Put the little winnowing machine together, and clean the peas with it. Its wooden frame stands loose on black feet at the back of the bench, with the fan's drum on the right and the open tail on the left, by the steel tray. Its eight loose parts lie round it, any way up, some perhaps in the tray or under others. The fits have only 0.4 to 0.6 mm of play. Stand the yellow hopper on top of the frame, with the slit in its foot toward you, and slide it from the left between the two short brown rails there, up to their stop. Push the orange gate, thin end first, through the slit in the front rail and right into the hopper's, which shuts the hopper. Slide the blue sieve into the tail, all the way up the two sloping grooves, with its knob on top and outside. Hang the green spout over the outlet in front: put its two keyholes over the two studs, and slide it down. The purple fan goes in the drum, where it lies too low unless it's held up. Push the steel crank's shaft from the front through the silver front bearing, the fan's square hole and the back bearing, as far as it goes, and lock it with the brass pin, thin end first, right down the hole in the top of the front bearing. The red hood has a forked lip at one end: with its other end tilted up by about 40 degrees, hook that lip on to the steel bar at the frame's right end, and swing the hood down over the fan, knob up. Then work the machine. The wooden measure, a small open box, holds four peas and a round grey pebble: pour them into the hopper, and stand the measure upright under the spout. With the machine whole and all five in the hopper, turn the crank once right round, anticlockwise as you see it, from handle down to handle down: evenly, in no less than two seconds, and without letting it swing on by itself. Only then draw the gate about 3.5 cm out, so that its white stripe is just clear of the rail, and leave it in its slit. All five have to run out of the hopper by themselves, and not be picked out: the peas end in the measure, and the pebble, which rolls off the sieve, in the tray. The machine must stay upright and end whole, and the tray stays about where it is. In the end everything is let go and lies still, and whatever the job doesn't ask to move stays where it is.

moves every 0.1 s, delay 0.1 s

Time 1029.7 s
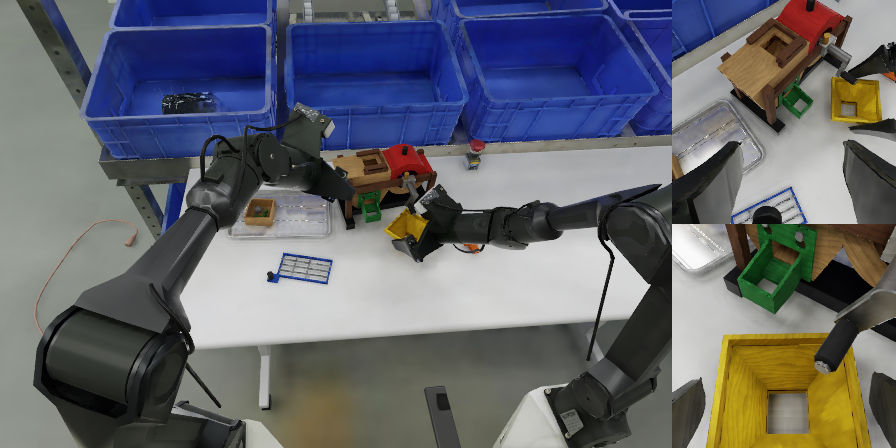C552 R539671381441565549565501576093 L498623372541570558582499443059

R500500500500500500482 L485496519528490505500
R500500499500500500490 L484488525539491504500
R500500499500500500490 L493483521543500499500
R500500499500500499490 L505480514542510495500
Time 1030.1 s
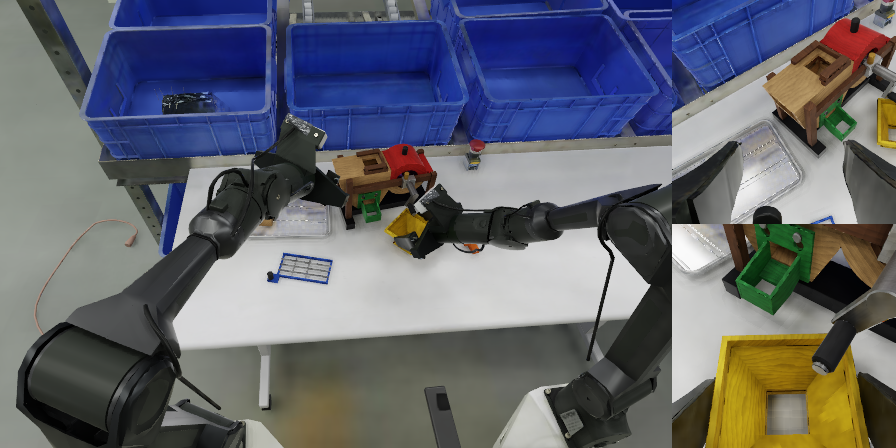C552 R540671382441564549565501576082 L493623377530553579588517455059

R501498491 L508490505531518491500
R502495484 L508502498522523489500
R504495473 L498519499509523488500
R506495466500501500490 L487529503500519487500
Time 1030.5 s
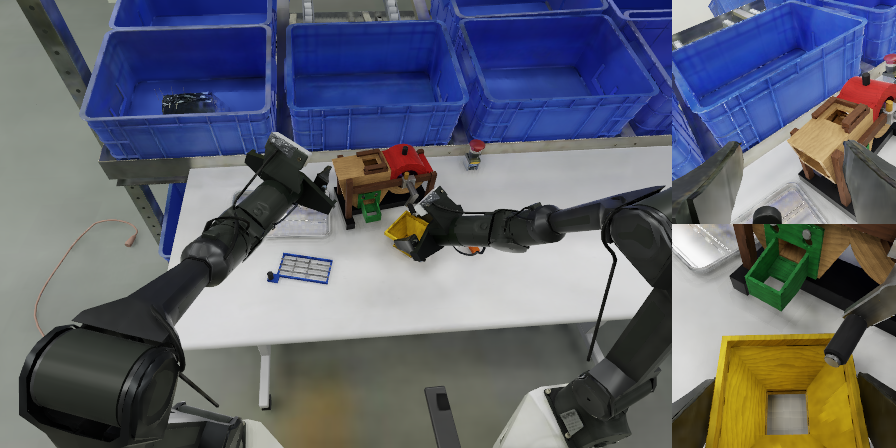C552 R539671379441564549565501576082 L491622381543522588584526452059

R508500465497501498490 L476536511492511488500
R509504466494500496490 L472542515489505490500
R508489483498502497490 L478545514487501492500
R506474497503503498490 L485543511488500494500
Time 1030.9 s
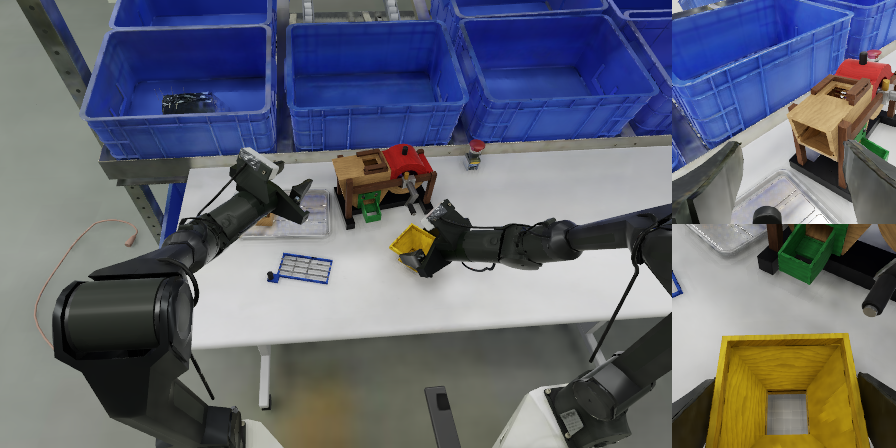C552 R541669369442566548565502576082 L481634385553523582581513443059

R500455509509504500490 L493539507489500495500
R495443514513505502490 L497536505490500496500
R490432516515505504490 L500527503493500497500
R487427517515505505490 L501519502495500497500
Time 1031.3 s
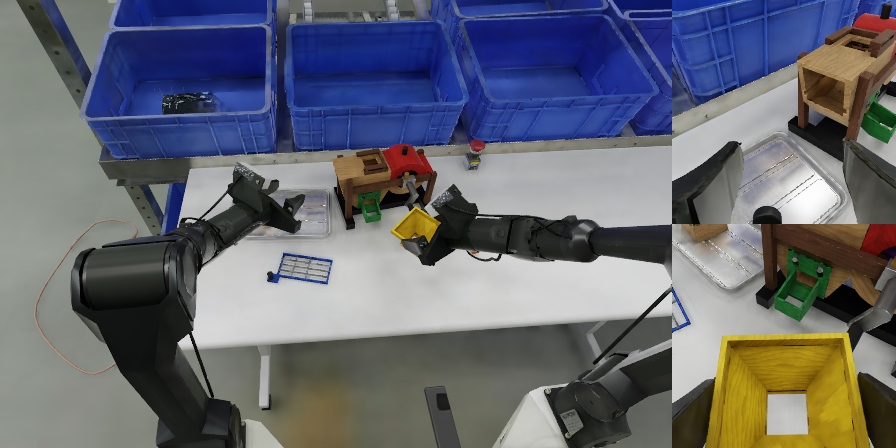C552 R540655371443560556568496574082 L478648387553532578582503443060

R488431518512507505490 L502509501497501497500
R490437518510508505490 L502502500
R491455521504511501490 L502498500
R491468524499513498490 L503498499
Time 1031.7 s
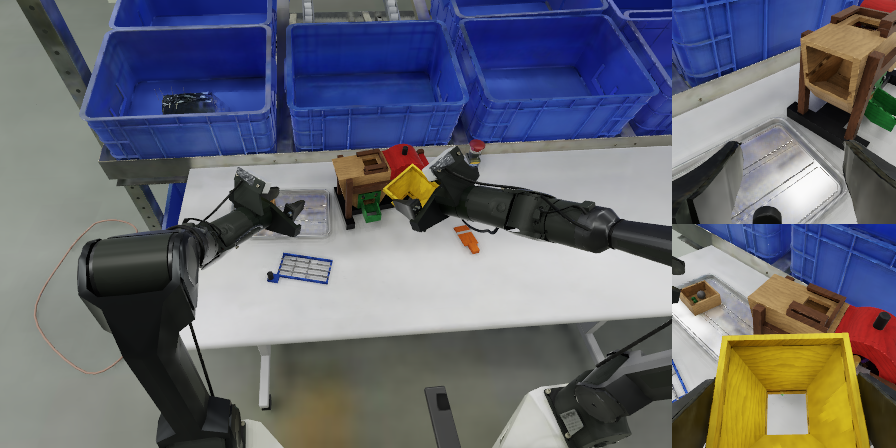C552 R535633377443547567572489569082 L478652387553535577583500444060

R483481528494515497490 L503498499
R476493531490514495490 L503498499
R471500532489513494490 L503498499
R470501531490513494490 L502499499
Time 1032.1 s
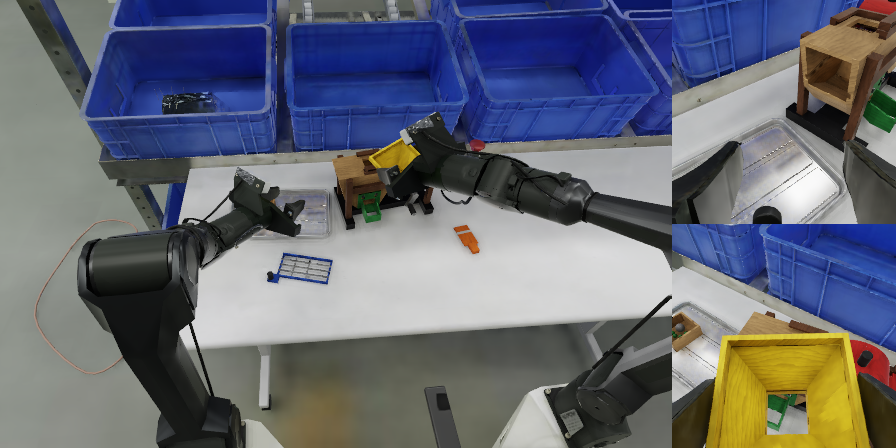C552 R527626386454552572581493558082 L478652387553535577582499443060

R472500529491512495490
R474498527492512496490
R477497526493511498490
R479497525494511498490
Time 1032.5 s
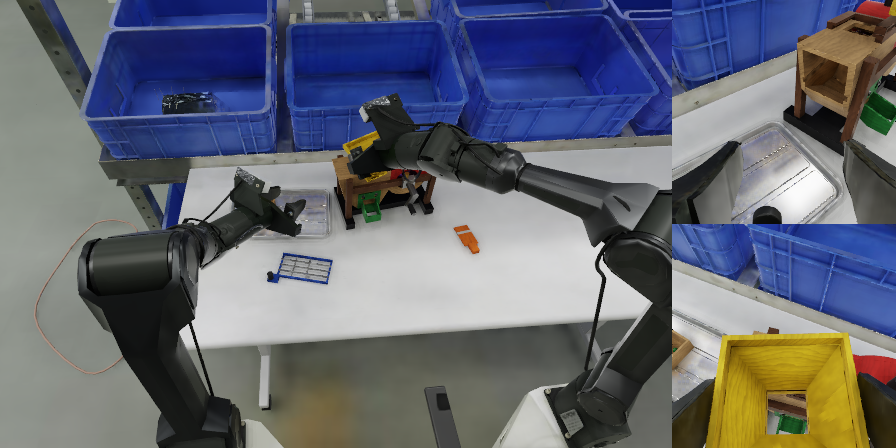C552 R515628396465562570588496548082 L478652387554534577582499443060

R479493525497509500490
R479488526499508502490
R484487522503505504490
R490488517505503504490
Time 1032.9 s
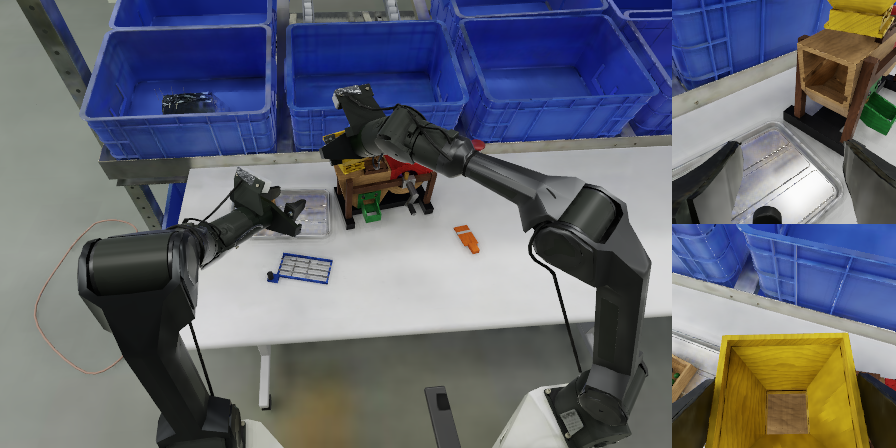C552 R505631404470567568592501540082 L478652387554534577582499443060

R500494509505502501490
R505496504504501499490
R507490503505501499490
R508485503506501498490
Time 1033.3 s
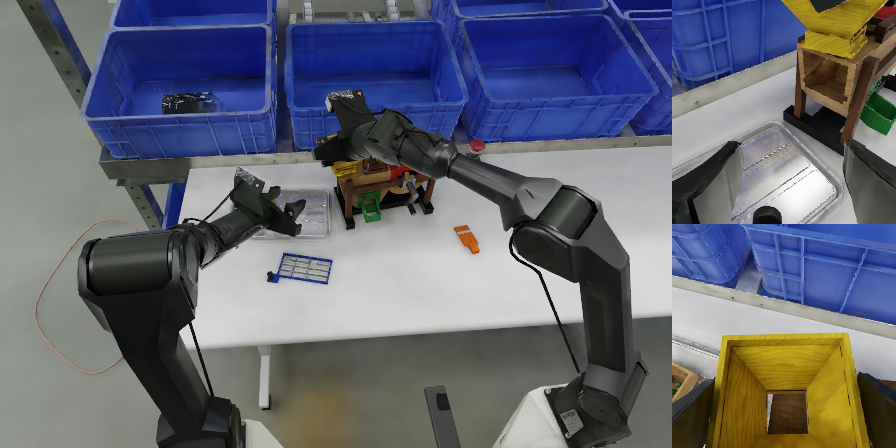C552 R503636406470568567592503538082 L478652387554534577582499443060

R508482503506501499490
R508482502506500499490
R507482502505500499490
R507482502505500498490
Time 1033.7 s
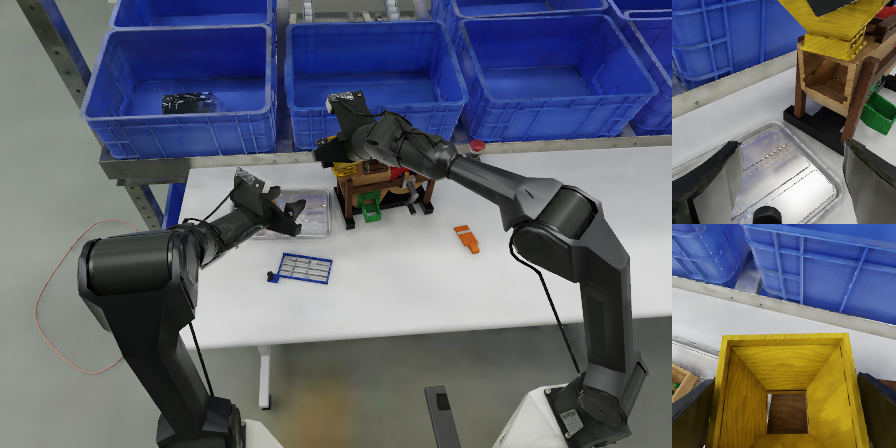C552 R503636406470567568592503538082 L478652387554534577582499443060

R507483502505501499490
R506485502504501499490
R504489500
R502494499
